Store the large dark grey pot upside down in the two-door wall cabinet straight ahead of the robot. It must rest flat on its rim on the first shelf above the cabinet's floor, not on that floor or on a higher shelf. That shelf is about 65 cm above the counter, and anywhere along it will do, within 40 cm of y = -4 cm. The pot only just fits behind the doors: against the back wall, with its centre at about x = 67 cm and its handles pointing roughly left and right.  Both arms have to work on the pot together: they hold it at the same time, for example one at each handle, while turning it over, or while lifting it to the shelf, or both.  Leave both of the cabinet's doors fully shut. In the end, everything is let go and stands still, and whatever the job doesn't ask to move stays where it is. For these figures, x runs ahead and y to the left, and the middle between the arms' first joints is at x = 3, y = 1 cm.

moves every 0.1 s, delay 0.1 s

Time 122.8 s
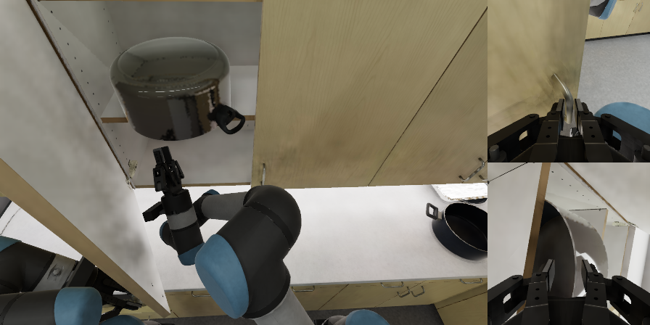C549 R448613358474427564486437423029 L440661281571570490487500401014

R512489489491497503500
R508492492494497502500
R512486493490497503491
R515481493486496504491
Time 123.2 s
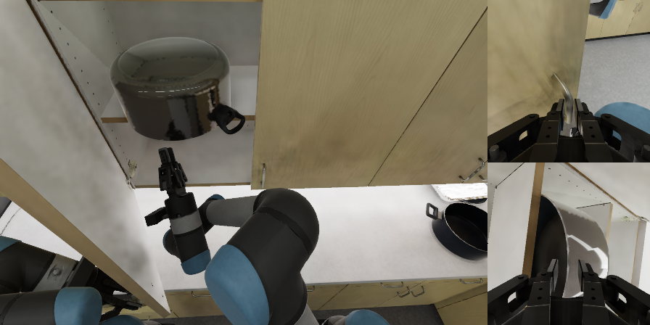C549 R452611355473434570491429430025 L440661281571570490487500401014

R520472495481497505483
R518471499481497505491
R518469502481499505485
R519469502480500505493
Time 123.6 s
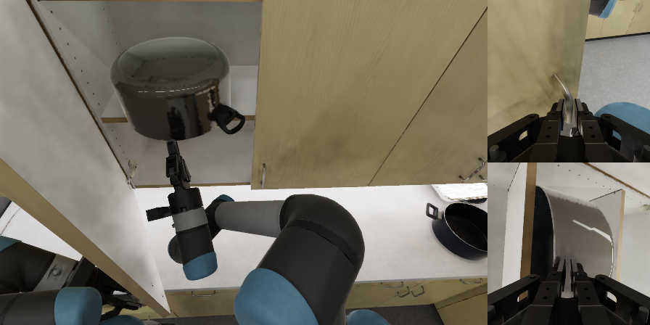C549 R458603355473450582496415447007 L440661281571570490487500401014

R523469501481502505494
R526470500481502505500
R518480499488502504500
R509489498495501502500
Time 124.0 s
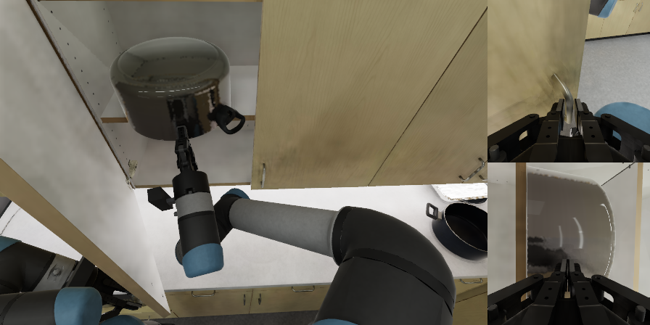C549 R465594356477470593500405469001 L440661281571570490487500401014

R501497499
R501498499
R501498499
R501498499
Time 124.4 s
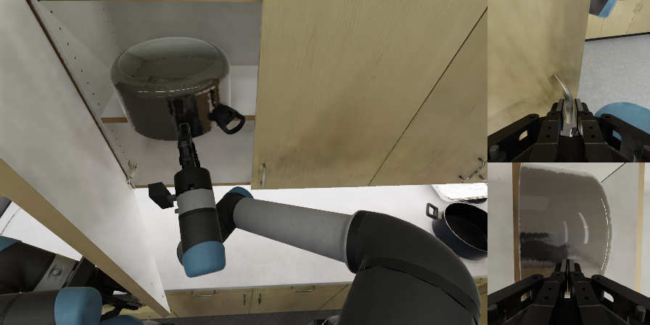C549 R466593355478472593501404471001 L440661281571570490487500401014

R501498499
R501498499
R502498503
R503498507
R505498510
R505498510
R505498510
R503498507
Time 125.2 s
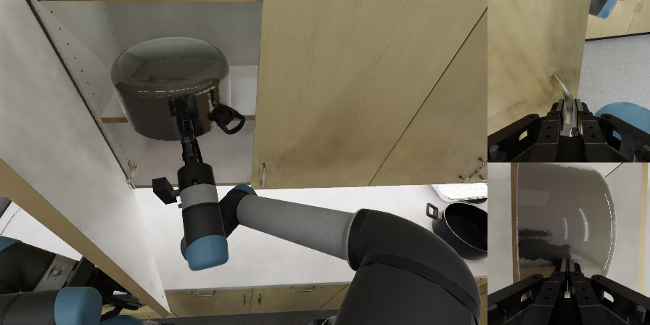C549 R468592359478472593501404471001 L440661281571570490487500401014

R504498507
R504499508
R505499511
R505499511
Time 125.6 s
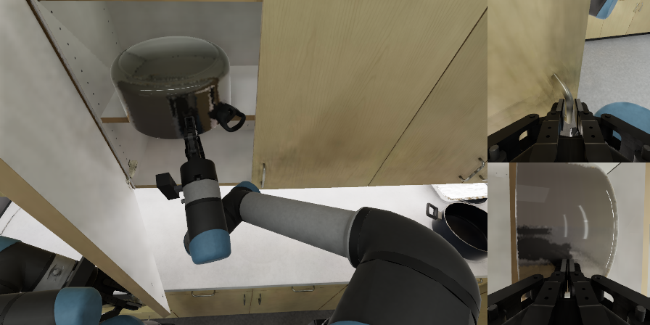C549 R469592361478472593501404471001 L440661281571570490487500401014

R505499511
R504499508
R504499508
R504499509
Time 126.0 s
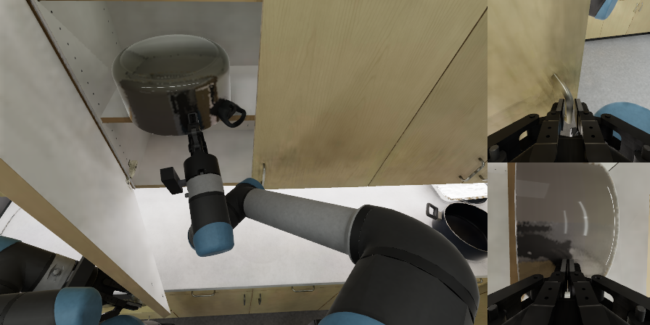C549 R470592365478472593501404471001 L440661281571570490487500401014

R505498511
R505498511
R505499511
R503498508
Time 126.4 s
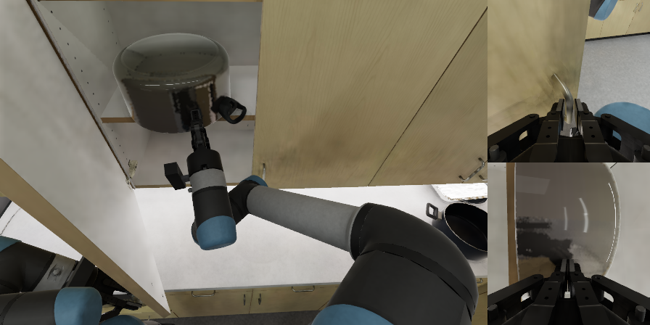C549 R471592368478472593501404471001 L440661281571570490487500401014

R503498508
R503499509
R505499511
R504499512
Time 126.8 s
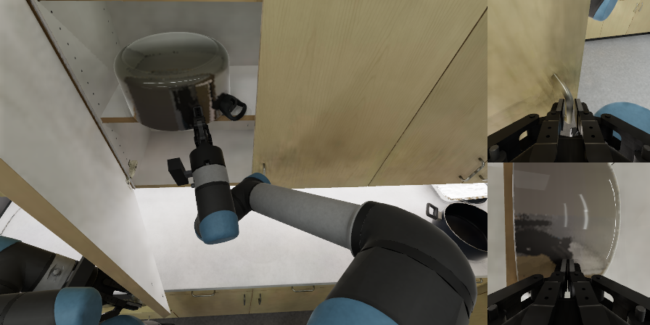C549 R472592371478472593501404471001 L440661281571570490487500401014

R504499512
R503499509
R503499508
R503500509
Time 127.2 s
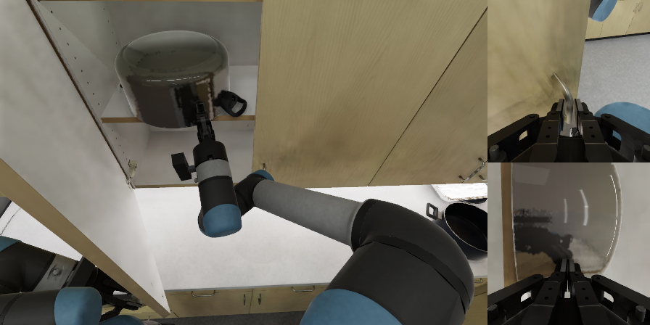C549 R474592374478472593501404471001 L440661281571570490487500401014

R504500512
R504500512499500500499
R504499512
R503499509
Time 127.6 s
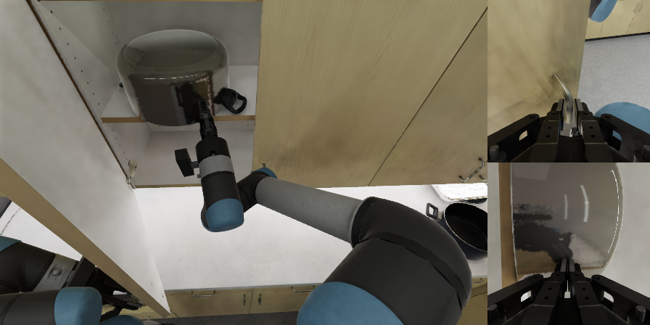C549 R475592377478472593501404472001 L440661281571570490487500401014

R504499509
R504499510
R504499512
R504499512
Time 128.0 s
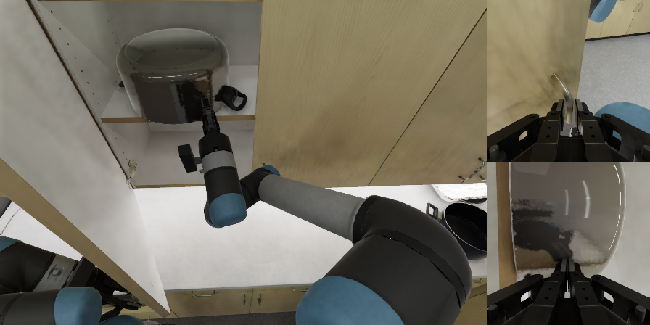C549 R476591380478472593501404472001 L440661281571570490487500401014

R504500512
R503500509
R502500508
R502500508
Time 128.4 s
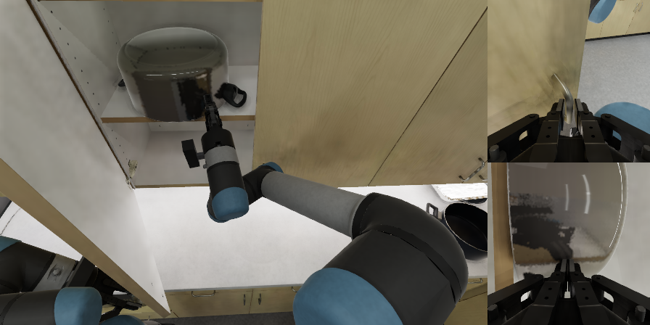C549 R477591383478472593501404472001 L440661281571570490487500401014

R503500510
R503500510
R503500509
R502500508
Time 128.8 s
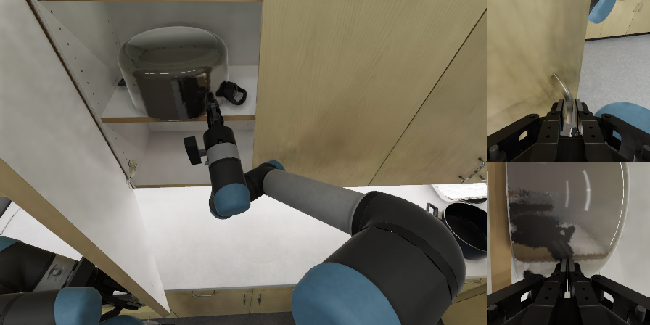C549 R478591386478472593501404472001 L440661281571570490487500401014

R502500507
R502500507
R502501505
R501501505
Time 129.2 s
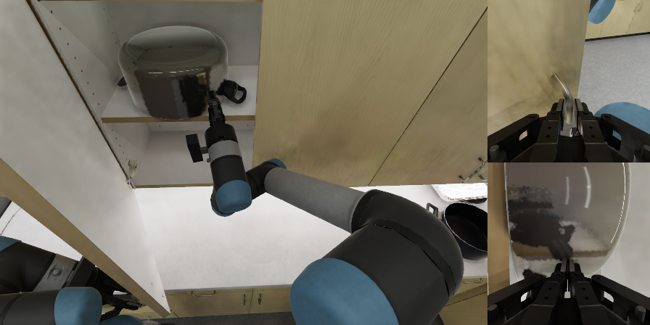C549 R479591388478472593501404472001 L440661281571570490487500401014

R501501505
R501500506
R501500505
R501500504
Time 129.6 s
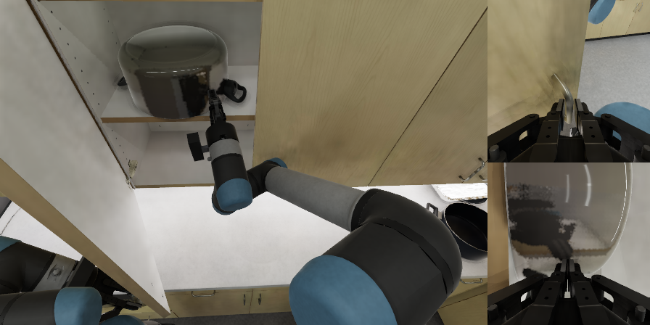C549 R480591389478472593501404472001 L440661281571570490487500401014

R501501504
R501501504
R501501504
R501500504
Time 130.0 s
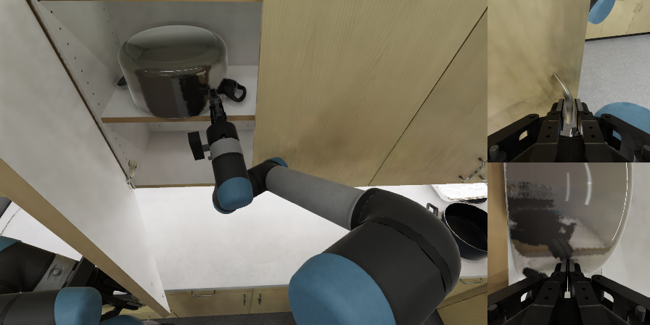C549 R480591390478472593501404472001 L440661281571570490487500401014

R501500504
R500500504
R501500504
R501500505
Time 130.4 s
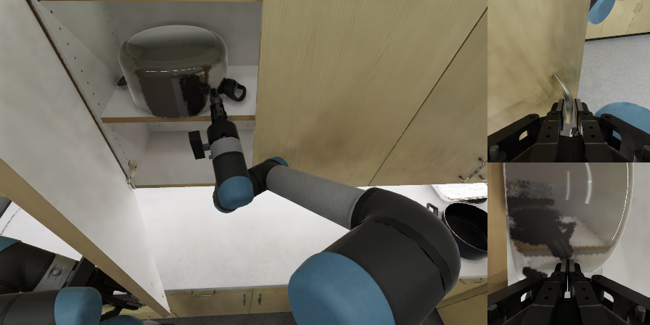C549 R480591390478472593501404472001 L440661281571570490487500401014

R501500504
R501500504
R501501504
R501501504
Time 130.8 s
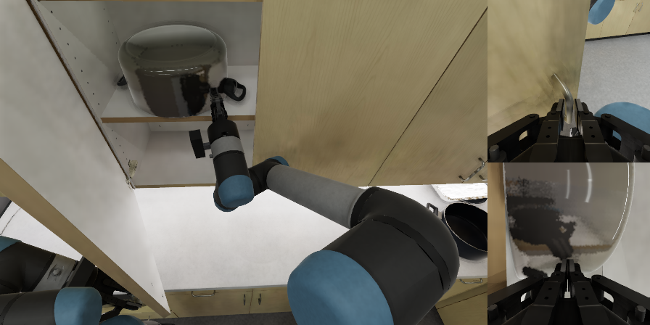C549 R480591391478472593501404472001 L440661281571570490487500401014

R500500503
R500500502
R500500502
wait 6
R500500494
R500500488
R500500483
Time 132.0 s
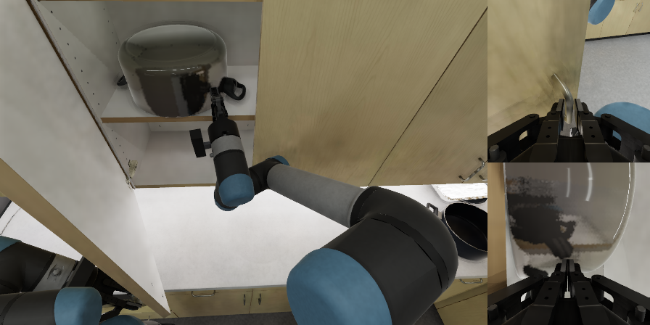C549 R481591391478473594501404472001 L440661281571570490487500401014

R501499482
R501498481
R501498480
R500498482
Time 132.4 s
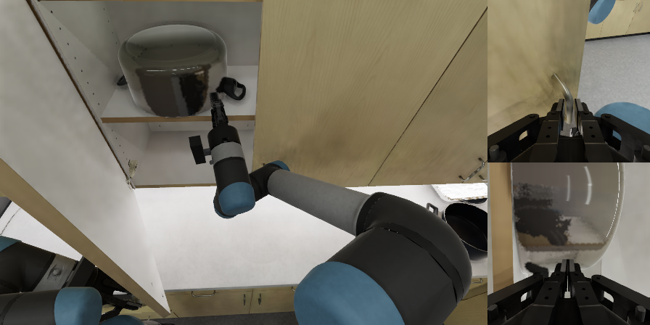C549 R481592386478473594501404472001 L440661281571570490487500401014

R502498482
R505497482
R507497481
R507497481
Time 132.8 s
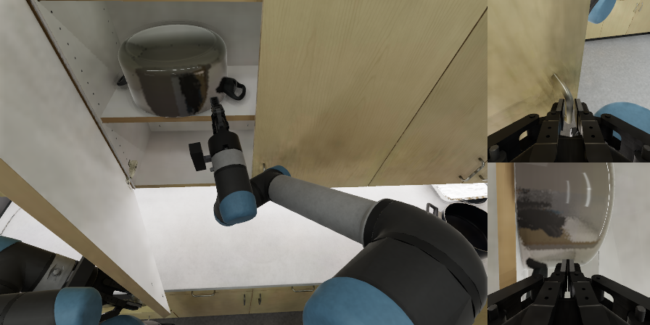C549 R482592381478473594501404472001 L440661281571570490487500401014

R506498481
R506498481
R506498483
R508497484500499500529 L504500502500499499500
